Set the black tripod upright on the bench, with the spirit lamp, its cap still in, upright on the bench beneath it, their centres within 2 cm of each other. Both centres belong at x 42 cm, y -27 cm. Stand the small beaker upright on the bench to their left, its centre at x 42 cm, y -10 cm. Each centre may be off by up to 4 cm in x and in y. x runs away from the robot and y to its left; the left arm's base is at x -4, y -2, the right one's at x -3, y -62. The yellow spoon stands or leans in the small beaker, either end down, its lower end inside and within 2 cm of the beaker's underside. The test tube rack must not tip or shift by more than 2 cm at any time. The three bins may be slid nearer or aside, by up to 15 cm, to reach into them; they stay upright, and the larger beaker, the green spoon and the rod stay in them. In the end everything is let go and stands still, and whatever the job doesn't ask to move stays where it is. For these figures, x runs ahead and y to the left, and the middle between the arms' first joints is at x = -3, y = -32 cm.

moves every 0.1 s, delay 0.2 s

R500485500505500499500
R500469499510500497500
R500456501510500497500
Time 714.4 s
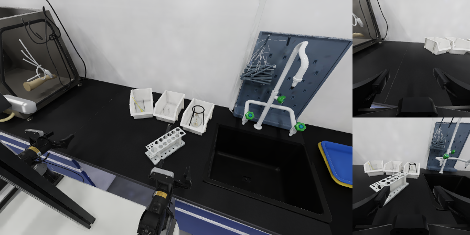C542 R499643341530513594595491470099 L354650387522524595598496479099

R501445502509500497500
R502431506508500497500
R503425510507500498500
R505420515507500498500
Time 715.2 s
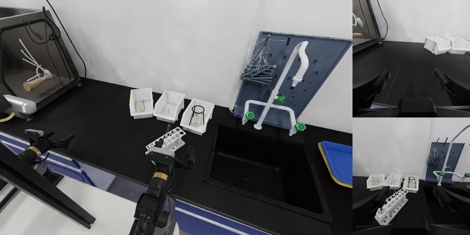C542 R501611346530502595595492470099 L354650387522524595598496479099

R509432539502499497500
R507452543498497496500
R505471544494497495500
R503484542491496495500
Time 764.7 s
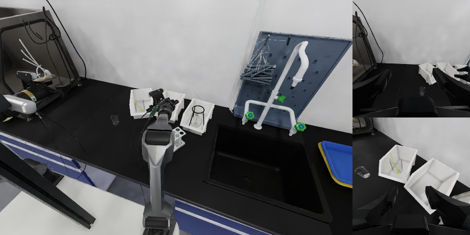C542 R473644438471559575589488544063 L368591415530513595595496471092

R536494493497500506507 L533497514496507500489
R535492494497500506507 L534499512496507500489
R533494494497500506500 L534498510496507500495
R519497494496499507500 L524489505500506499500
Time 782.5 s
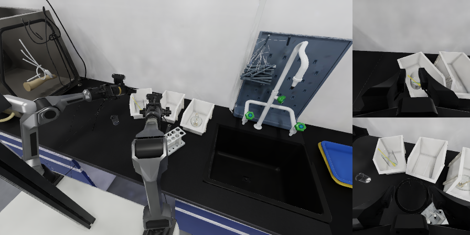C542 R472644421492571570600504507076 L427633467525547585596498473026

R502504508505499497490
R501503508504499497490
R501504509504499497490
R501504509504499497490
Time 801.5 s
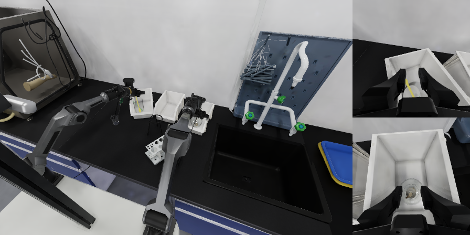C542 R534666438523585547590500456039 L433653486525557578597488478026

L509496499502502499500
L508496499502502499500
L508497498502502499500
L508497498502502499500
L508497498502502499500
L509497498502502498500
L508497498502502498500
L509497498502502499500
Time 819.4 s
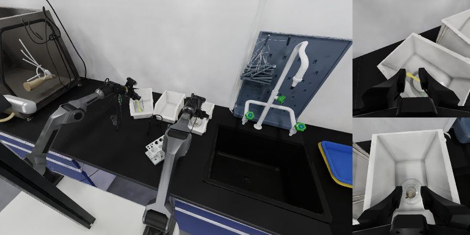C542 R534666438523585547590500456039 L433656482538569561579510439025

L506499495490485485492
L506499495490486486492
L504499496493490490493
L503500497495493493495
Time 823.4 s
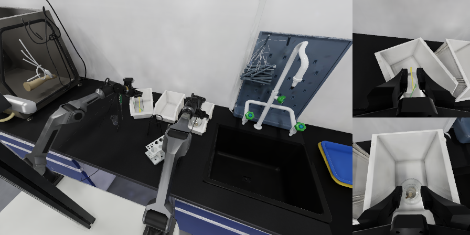C542 R534666438523585547590500456039 L435655481540568561591481463018

L504509506503501500500
L503511504
L504511505503500500500
L504511505504500500500
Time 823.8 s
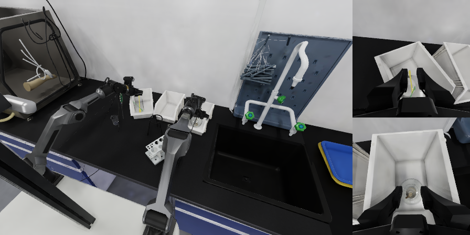C542 R534666438523585547590500456039 L436653482541566563590480462018

L504512505503501500500
L504513504
L503510502
L503509501
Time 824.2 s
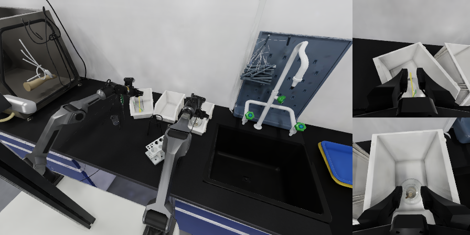C542 R534666438523585547590500456039 L436655484541564565590480462018

L503506500
L503506500
L502506500
L502507500
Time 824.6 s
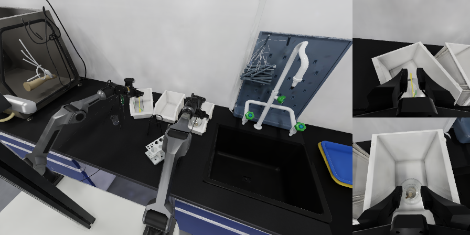C542 R534666438523585547590500456039 L437656484541563565590480462018

L503507500
L503506500
L503506500
L502506500
L502506500
L502506500
L503506500
L503506500
L503505500
L502505500
L502505500
L503505500
L503505500
L503505500
L503505500
L503505500
L502504500
L501502500
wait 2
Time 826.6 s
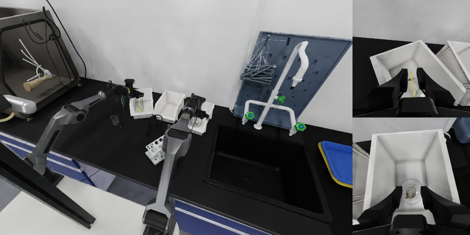C542 R534666438523585547590500456039 L437657484541564565590481461018

hold
hold
R500500500500500500495 L501500500501500500495
R500499500500500500495 L501500500501500500495
R500500500500500500491 L500500500500500500492
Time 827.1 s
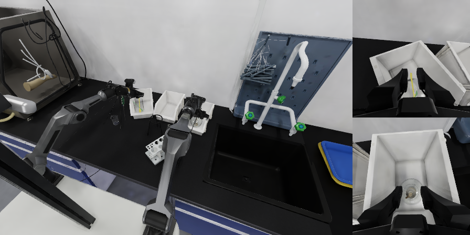C542 R534666438523585547590500456038 L437657484541563565590481461017

R500500500500500500491 L500499500500500500494
R500500500500500500491 L500498500500499500495
R500500500500500500491 L499499500500499500495
R500499500500500500491
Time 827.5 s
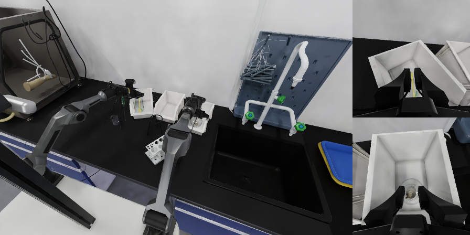C542 R534666438523585547590500456026 L437658484542563565590481461005

R500500500500500500491
R500500500500500500495
R500500500500500500495
R500500500500500500495 L499499500500500500506
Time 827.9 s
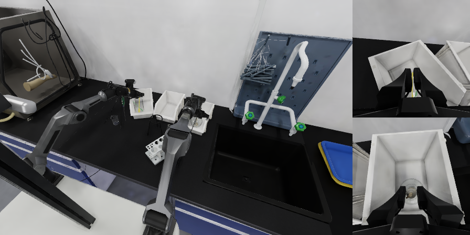C542 R534665438523585547590500456022 L437658484542563565590481461003

R500500500500500500506
hold
hold
hold
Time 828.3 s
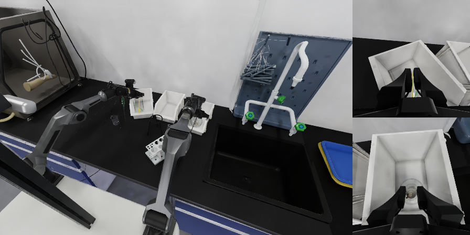C542 R534665438523585547590500456022 L437658484541563566590481461003

R500488500 L501497500502501501500
R500477499501500500500 L502495500503502501500
R498464496 L503492501505504502500
R497453493 L504489501508505503500
R496455493503499499500 L504489501507504502500
R494450493506499498500 L506486501508505502500
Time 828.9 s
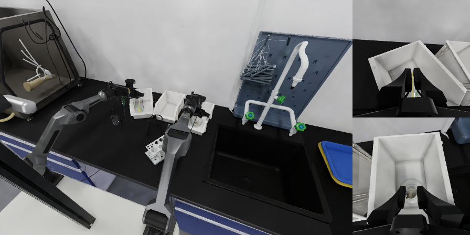C542 R534662437523586545589500455022 L437657484542562566590483459003

R493447494508499498500 L506482502510506502500
R491449494508499498500 L507481502511506502500
R481445493509498498500 L507470502515507502500
R472441494510496497500 L509460501518508502500
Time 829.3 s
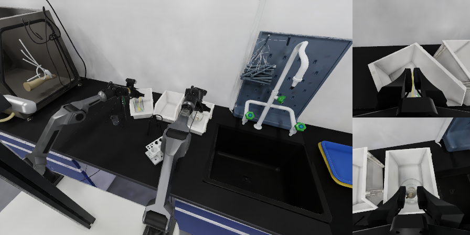C542 R533649435525584549589500455022 L439655485544559568588490453003

R462453496508495498500 L506451500515506501500
R455466498506495499500 L503446498512503498500
R453478498504495499500 L501444497508501497500
R454489499502495500500 L497446495506500497500
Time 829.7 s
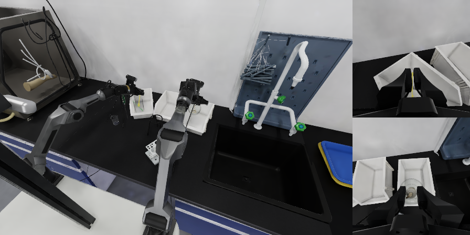C542 R525633433525579556591502458022 L441646485548550572584500445003

R455492500502495500500 L494448492504500498500
R455492501502494500500 L492451491
R469492502503496499500 L494465493
R470492502503496499500 L490475491
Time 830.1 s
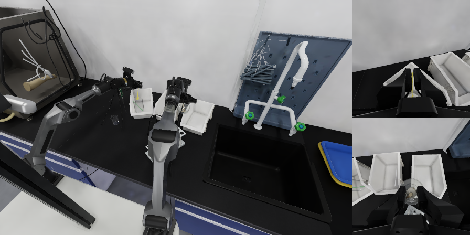C542 R509631431520580557593502464022 L440630484549544575583500445003

R466493502503496499500 L485482488501499499500
R459493502503495499500 L480484485
R469493503503496499500 L484485492502498498500
R467493503503496500500 L483488492503498498500
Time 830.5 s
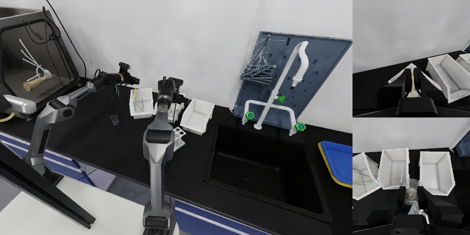C542 R499631430518580557595502467022 L437623479549545575583501445003

R464493502504496500500 L481494489502498498500
R460494501503496500500 L478498486
R471494501503497499500 L484497492502498498500
R468494501504496500500 L483500492502498498500
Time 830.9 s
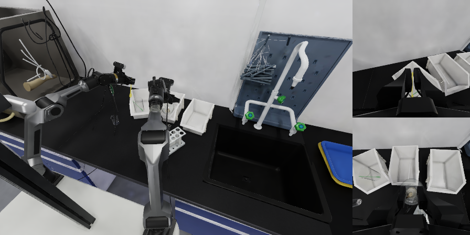C542 R487631430515580558596503472022 L431620474548544575584501446003

R464494500504496500500 L481504489502498498500
R461494501504495500500 L477509485
R471493503504496499500 L483506491
R468493502504496499500 L484509492
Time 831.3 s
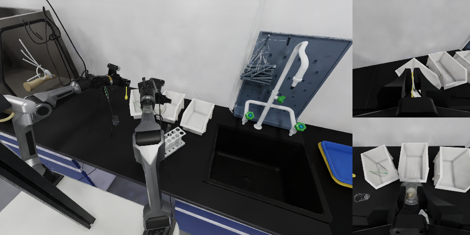C542 R475631428512580559597504476022 L425620468548543577585501447003

R464493502504496499500 L483514490501498498500
R459494502505495500500 L480519487501497498500
R470495503504496500500 L486515493501498498500
R469501503503496499500 L487515495
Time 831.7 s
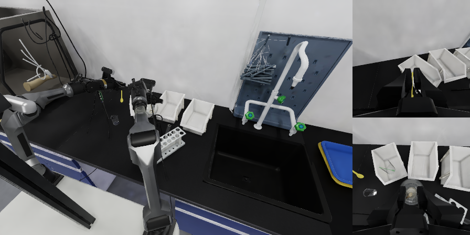C542 R464630427508579561598504481022 L419622463547542578585501448003

R466506504502496499500 L486516495501498499500
R462511505502496499500 L484521493
R465522506500496499500 L485521494
R471531507498497498500 L487519495500498498500
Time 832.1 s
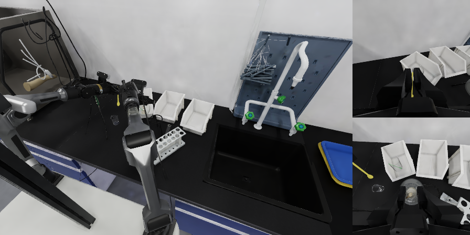C542 R453631426505579562599505485022 L414626458547540579586502448003

R475537508497497497500 L489517496
R485541508496499497500 L490516497
R491540508496499497500 L492516498500498499500
R495534507496499497500 L494515500
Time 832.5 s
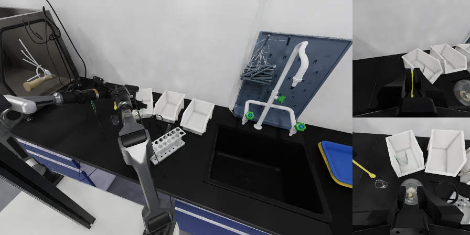C542 R443640426503581558599505488022 L409629454546539580586501450003

R496527507497499497500 L495514502
R497521505498499497500 L496513503
R497516505 L496514503
R497513504 L497514503
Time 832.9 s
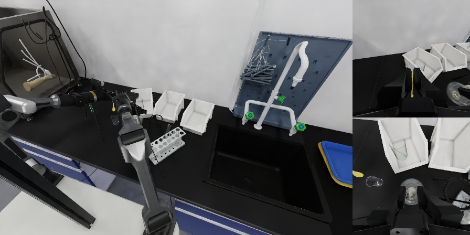C542 R441652427505585553599502488022 L407630451546538580587502450003

R497512504 L497514503
R498512503 L497513504
R499511503500499498500 L498513504
R499511503 L498513504
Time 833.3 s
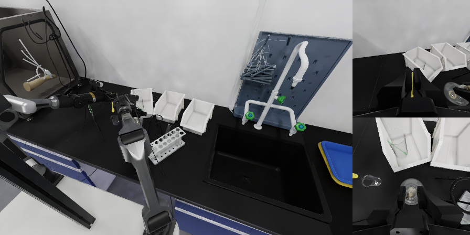C542 R440656427505585553599502488022 L406631450546538581587501450003

R499510504 L498514504
R499508503 L498513505
R500505503 L499513506
R500503503 L500512507
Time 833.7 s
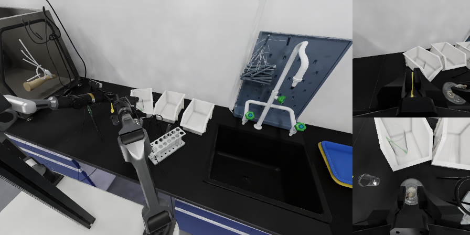C542 R440659427505585552599502489022 L405632449546538581587501450003

R500502503 L500512507
R500501503 L500512507
R500501503 L500512507
R500501503 L500512507
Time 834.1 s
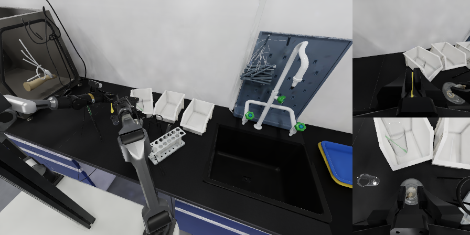C542 R440659427505585552599502489022 L405632449546537581587501450003

R500501503 L500512507
R500501503 L500512507
R500501502 L501512507
R499499502 L501512507
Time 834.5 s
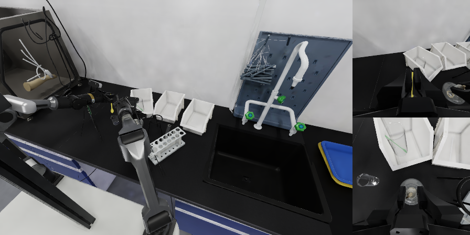C542 R440660427505585552599501489022 L405632449546537581587501450003

R499498501 L501512506
R499498501 L500512506
R500498501 L501513506
R500498501 L501513506
R500498501 L501513506
L501513505
L501513505
L501513506
L501513506
L501513505
L501513506
L501513506
L501513505
L501513506
L501513506
R499509501 L501519505
R498518501 L501525504
R499521501 L500531504497499501500
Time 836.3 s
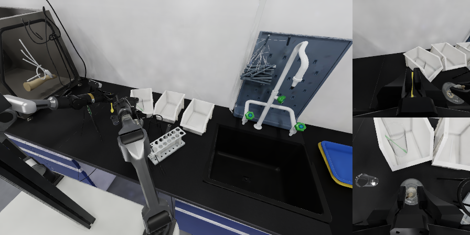C542 R440660428506585553599500489022 L405631449546537581587501450003

R500524499 L500534505496499502500
R501521498 L501534505495499502500
R501517498 L501533505495499502500
R501511498498500500520 L501534506495499502500
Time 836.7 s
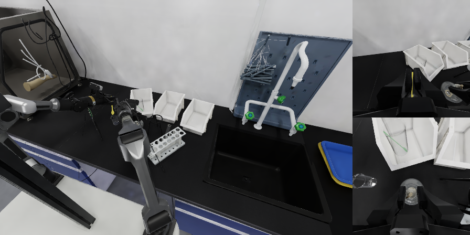C542 R440665428505584554599501489022 L405636449545538581587501451003

R501507497498500499520 L502535506495499502500
R502506497498500499511 L502537506494499502500
R502507496 L502537505494499503500
R502507496 L501536504494499503500
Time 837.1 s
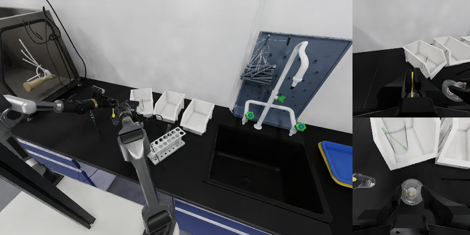C542 R439666429505584554599501489041 L405643450545541580587501451003

R502507496 L501534504495499503500
R502495494 L501527503496500502527
R502483492 L501520503497500501527
R505471489 L501516502497500501515
